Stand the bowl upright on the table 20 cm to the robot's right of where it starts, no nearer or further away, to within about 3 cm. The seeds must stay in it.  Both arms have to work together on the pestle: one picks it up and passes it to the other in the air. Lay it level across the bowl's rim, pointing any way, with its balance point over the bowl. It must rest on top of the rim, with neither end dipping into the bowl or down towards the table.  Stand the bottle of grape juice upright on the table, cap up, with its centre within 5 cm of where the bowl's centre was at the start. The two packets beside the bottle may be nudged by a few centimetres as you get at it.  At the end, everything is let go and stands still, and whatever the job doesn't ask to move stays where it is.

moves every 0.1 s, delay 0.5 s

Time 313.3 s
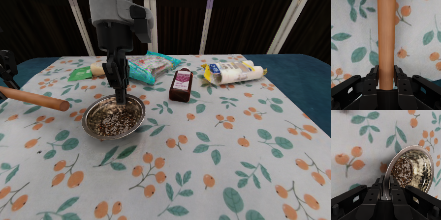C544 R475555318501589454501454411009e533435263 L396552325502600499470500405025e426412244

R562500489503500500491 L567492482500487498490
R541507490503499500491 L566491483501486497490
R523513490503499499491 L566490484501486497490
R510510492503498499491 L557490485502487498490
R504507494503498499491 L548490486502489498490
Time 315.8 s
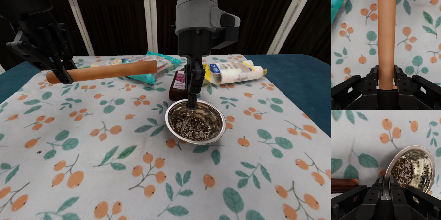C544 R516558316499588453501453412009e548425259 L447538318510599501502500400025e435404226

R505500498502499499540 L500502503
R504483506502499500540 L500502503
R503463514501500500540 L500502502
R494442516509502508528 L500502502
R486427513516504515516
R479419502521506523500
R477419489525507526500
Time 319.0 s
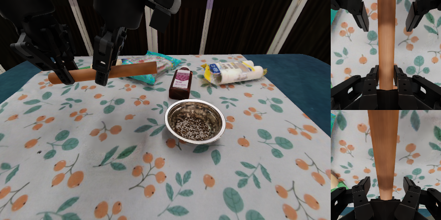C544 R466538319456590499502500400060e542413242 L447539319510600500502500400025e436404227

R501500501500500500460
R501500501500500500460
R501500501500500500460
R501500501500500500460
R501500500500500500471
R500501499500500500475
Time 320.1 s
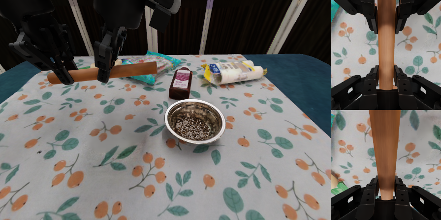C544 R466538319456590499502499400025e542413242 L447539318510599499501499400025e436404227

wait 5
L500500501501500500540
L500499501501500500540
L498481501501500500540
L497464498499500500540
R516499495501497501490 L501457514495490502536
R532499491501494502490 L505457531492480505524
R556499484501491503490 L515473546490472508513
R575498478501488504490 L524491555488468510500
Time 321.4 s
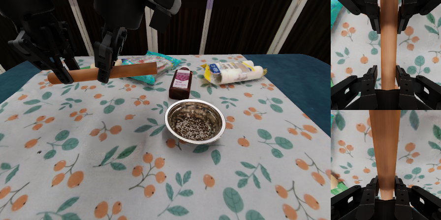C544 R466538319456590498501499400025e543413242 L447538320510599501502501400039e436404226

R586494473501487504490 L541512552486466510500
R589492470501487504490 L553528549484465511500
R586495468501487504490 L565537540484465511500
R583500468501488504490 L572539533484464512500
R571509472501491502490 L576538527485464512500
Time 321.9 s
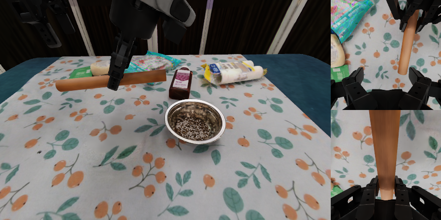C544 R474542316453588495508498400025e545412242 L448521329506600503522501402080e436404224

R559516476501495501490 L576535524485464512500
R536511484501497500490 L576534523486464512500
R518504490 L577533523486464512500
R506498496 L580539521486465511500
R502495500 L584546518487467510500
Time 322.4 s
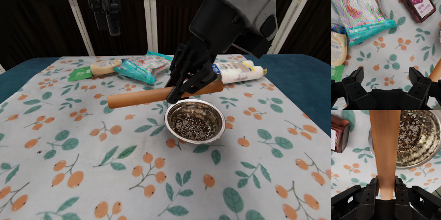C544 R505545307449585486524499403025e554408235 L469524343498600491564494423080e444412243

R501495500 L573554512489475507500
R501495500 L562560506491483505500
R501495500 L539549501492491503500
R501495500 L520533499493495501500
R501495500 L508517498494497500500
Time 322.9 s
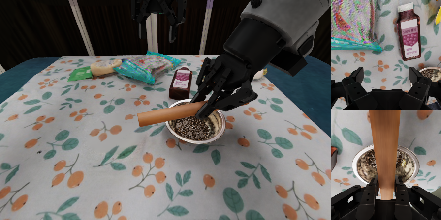C544 R516549302449585485527499404025e556407235 L497531350492597477592498460080e458428259

R501496499 L503508497494497500500
R501498499 L501506494494497500500
R501499498 L501508493494497500500
R501501498 L501511495496498500500
R501501498 L502511498497499500500
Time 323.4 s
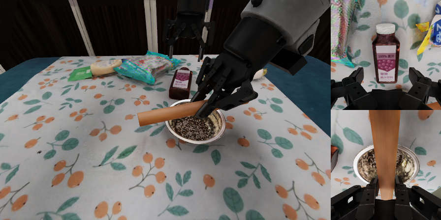C544 R517549302449585485527500404025e556407234 L515545353492595471597501476080e468448269

L502507499
L501502500
L501498501
L500496500
L499496500
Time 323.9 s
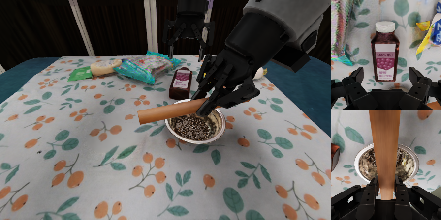C544 R517548302449585485528500404025e556407233 L515546352493594467598500478080e469450270

L499498499
L499499498
L499499498
L499499498
L499499498
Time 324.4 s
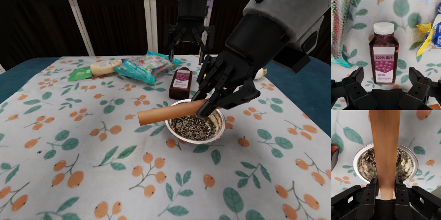C544 R517548302449585485528500404025e556407233 L516547352493594466598500478080e469453271

L499499498
R500503501 L497507498501500500500
R500506501 L496515497503500500500
R500510502 L495527494503500500500
R500515502 L494536491504500500500
R500518502 L495536488
R500520503 L496533487
R500520504 L498523488
R500519504 L500516491
R499517505 L501508494
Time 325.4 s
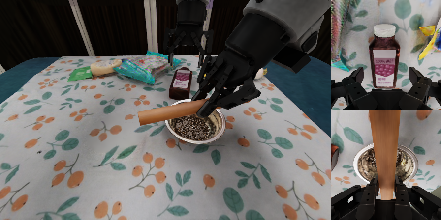C544 R517548302449585485528500404025e556407233 L515552352493594468598500479080e469453271

R499514506 L502503497
R499512506 L502501498
R498511506 L502500498
R498511506 L502500498
R498511506 L502500498
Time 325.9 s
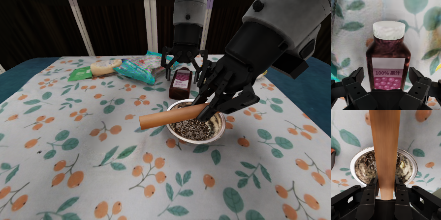C544 R517551301449585485528499404025e556408235 L514563349493595468598501480080e469453271

R498510506 L501499497
R498508505 L500498497
R498504505 L499498498
R499502504 L498498500
R500502501 L498500501
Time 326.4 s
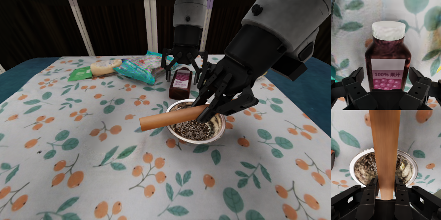C544 R517552301450585485528499404025e557408236 L514563349493595469598500480080e469453271

R500502501 L498501501
L499502501
hold
hold
hold
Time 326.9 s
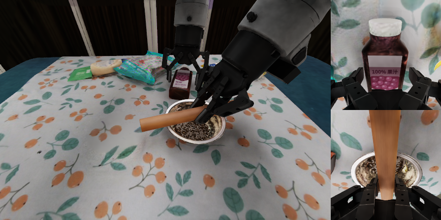C544 R517553302449585485527500404025e557409238 L514563348493595470598501479080e470451270

R500501500500500500533 L501501501500500499460
R500501500500500500533 L501501501500500500460
R500501500500500500533 L500501501500500500460
R500501500500500500526 L500501501500500500460
R500498500500500500513 L500501501499500500460
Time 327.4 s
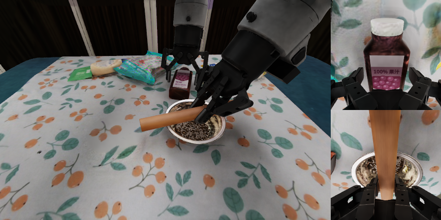C544 R517553302449585485527500404025e557409238 L514563348493595470598501479080e470451270

R500495500 L500501501499500500460
R500494500 L500501501499500500460
R500495499
R501495498
R501495498
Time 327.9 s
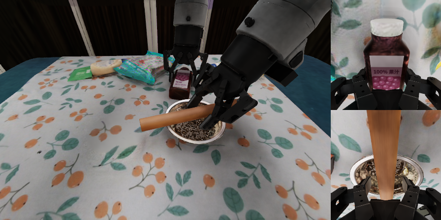C544 R517555302449585485528499404057e557410240 L514563348493595470598500479058e470451270

R501495498
R501495497
R501496497
R507486498 L499483499
R514475499 L497464497
R526461502 L494439494501500498490
R537451505 L492415491502501497490
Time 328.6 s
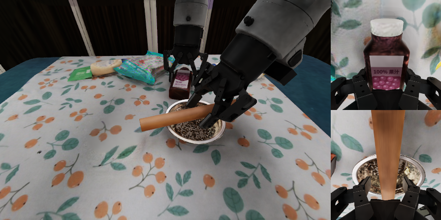C544 R517555303449585485528500404058e557410240 L514563348493595470598500478058e470451270

R545447507 L483415482507507490490
R548447509 L475425470512512483490
R544454510 L468451459515517478490
R540462510 L464473449516519475490
R527478507 L463486443517520474490
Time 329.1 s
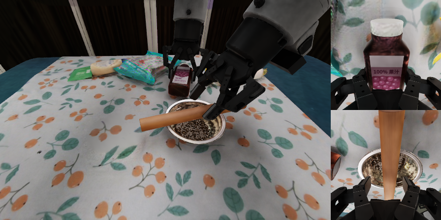C544 R519548304448584486528501404058e557407235 L513557348493595469598500478058e468448268

R516491504 L464492443518520474490
R508500501497500498500 L465491445519519475490
R505504500497499498500 L466489448520519475490
R504504501 L467486451521519476490
R503503503 L468486454520519478490
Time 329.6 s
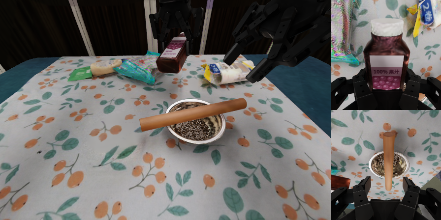C544 R534529308448584487527502404058e558403222 L507538346511598483589483459058e458426257

R502503503 L474487463516514486490
R502503503 L474488465516513486490
R501503502 L475488464517515483490
R501502502 L473488460519518479490
L469488457519519478490
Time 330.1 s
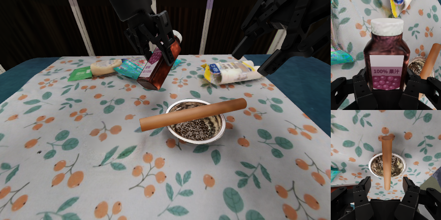C544 R537527308450585486528500404058e559403220 L497538332544590495565465432058e445413245

L467488456519519477490
L467488457518519477490
L469489457518519477490
L471490458518518476490
L474495459517519476490
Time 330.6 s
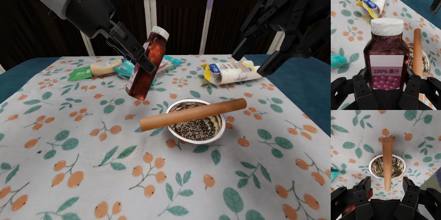C544 R537528309449585485527499404058e559403222 L489537323566575500538467413058e438409239

L475501459516520476490
L480520465512517481490
L486535473508514486490
L494542483503509492490
L500542488500507496490
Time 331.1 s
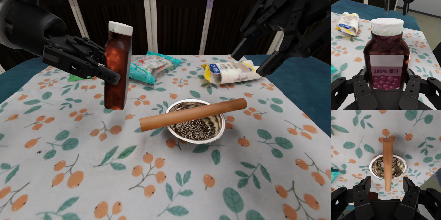C544 R537528309449585485528499404058e559403222 L477534312587550496504484401058e430410240

L503531491499505498490
L502521492499504499490
L502512492499503500490
L502507491498503501490
L502503490498503501490
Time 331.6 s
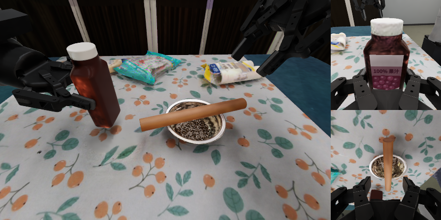C544 R537528309449585485527499404058e559403222 L469541303594532489488501401058e422417250

L502502490498503501490
L502502489498503501490
L502502489498503501490
L502502489498503501490
L502502489498503501490
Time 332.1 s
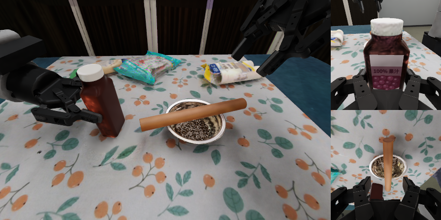C544 R537528309449585485528499404058e559403222 L469549304594530487486501401058e420423258

L502502489498503501490
L502502490
L502502492
L501502494
L501502495
L500501496
L500501497
L500501498
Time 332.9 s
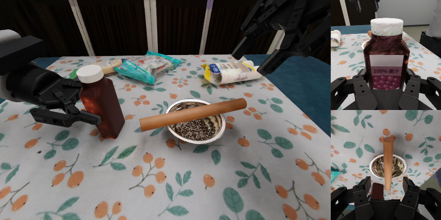C544 R537527309449585485528500404058e559403222 L470549302594530485483501401058e420423258

L500501498
L499501498
L499501498
L499501498
hold
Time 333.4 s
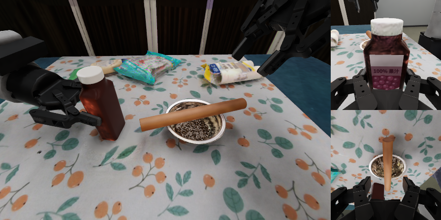C544 R537528309449585485528499404058e559403222 L470549302594530484483500401058e420423258

hold
hold
hold
hold
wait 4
L499501501500499501527
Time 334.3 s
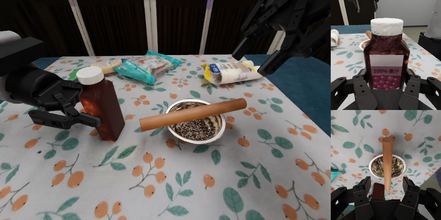C544 R537527309449585485528500404058e559403222 L470549301594530484483500401058e420423258

L499501501500499501527
L488497503500499501527
L477492506501499500522
L458476512501500498511
L441464517
L437451521501500497500
L440443522502500497500
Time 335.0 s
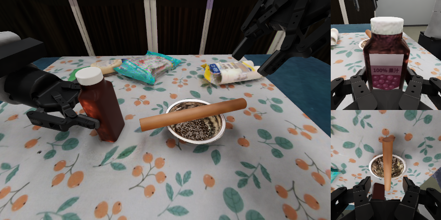C544 R537527309449585485528500404058e559403222 L470550300594531484484499401069e420422257

L461453518501501497500
L480467513501502498500
L495479509501503498500
L501486507500504497500
L501488506500504497500
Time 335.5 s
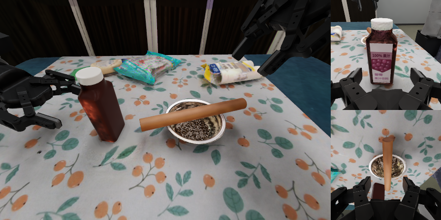C544 R537527309449585485528500404058e559403222 L454545301593533486485498401085e416421254

L501489507500503497500
L500491508500503498500
L499494507
L498498504
L498501501
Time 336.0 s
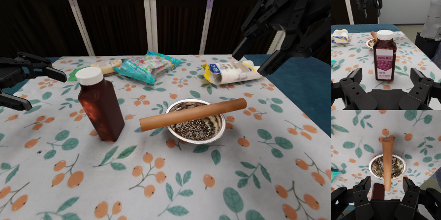C544 R537527309449585485528500404058e559403222 L446538303594533487486499401085e414418250

L498504499
L499504499
L499504499
L500503500
hold
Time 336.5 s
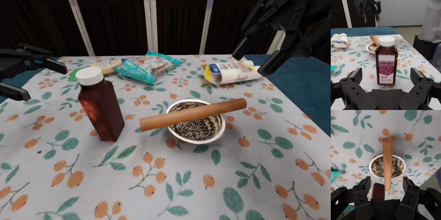C544 R537528309450585485528500404058e559403222 L447534305594531484483500401085e415418250

hold
hold
hold
hold
hold
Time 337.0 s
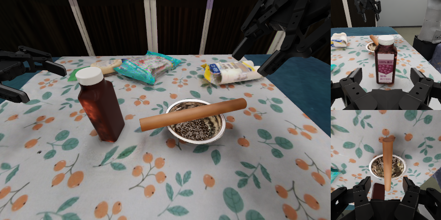C544 R537528309450585485528500404058e559403222 L446535305594531484483499401085e414418251

hold
hold
hold
hold
hold
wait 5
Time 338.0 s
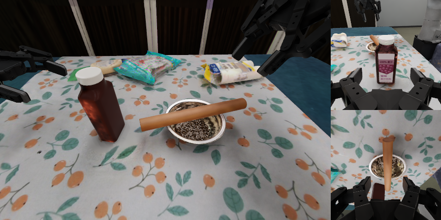C544 R537528309450585485528500404058e559403222 L446535305594531484483499401085e414419251

hold
hold
hold
hold
hold
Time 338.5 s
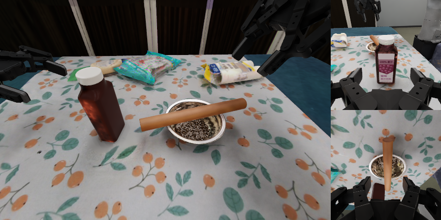C544 R537528309450585485528500404058e559403222 L446535305594531484483500401085e414419251

done
